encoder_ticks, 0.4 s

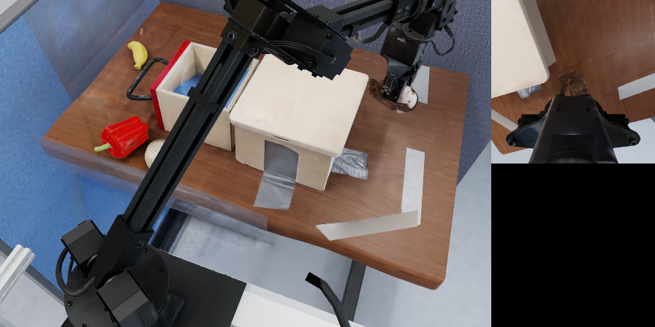R joints -24 44 -34 2 81 -99, 415 -179 82, -2 1 -100, 97 -25 -3, 24. Camera -81 -176 520, 53 25 -81, 43 -90 0
1775,2545,1664,2075,2966,924,24

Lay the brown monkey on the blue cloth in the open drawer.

1773,2538,1644,2078,2994,929,0
